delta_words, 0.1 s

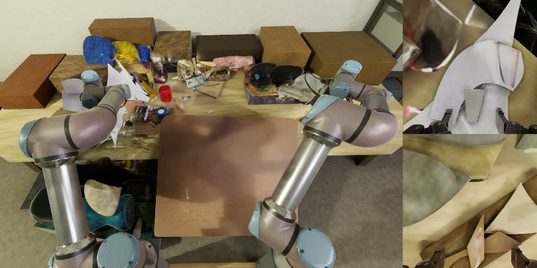R 685 845 858, -1 99 10, 100 1 1, 88. L -581 883 864, -7 99 8, -76 0 -65, 59. Camera 922, -2 78 63, 100 2 0

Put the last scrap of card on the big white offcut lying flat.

R right 0 tipaway 0 L right 3 up 25 near 6 open 28
